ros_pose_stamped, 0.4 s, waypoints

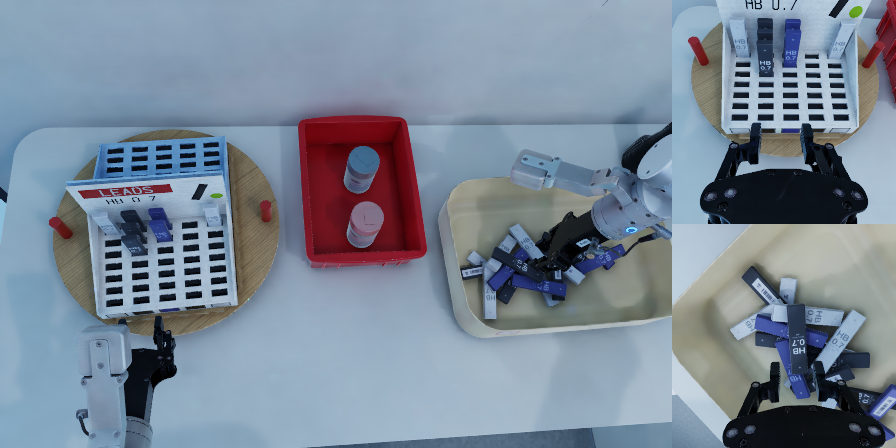R 544 -186 106, -2 20 -98, 85 -51 -12, 30. L 429 370 156, 85 6 -52, 8 -100 0, 35. Camera 300 203 868, 35 -10 -93, -3 -99 10
right_pose: {position: {x: 0.5438, y: -0.1863, z: 0.1064}, orientation: {x: -0.869, y: -0.483, z: -0.042, w: 0.094}}
right_gripper: {position: 0.0303}
left_pose: {position: {x: 0.4293, y: 0.3703, z: 0.1564}, orientation: {x: -0.871, y: -0.033, z: -0.490, w: 0.018}}
left_gripper: {position: 0.0354}

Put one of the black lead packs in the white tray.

right_pose: {position: {x: 0.5490, y: -0.1820, z: 0.1033}, orientation: {x: -0.862, y: -0.497, z: -0.025, w: 0.093}}
right_gripper: {position: 0.0295}
left_pose: {position: {x: 0.4261, y: 0.3552, z: 0.1524}, orientation: {x: -0.869, y: -0.042, z: -0.493, w: 0.024}}
left_gripper: {position: 0.0364}
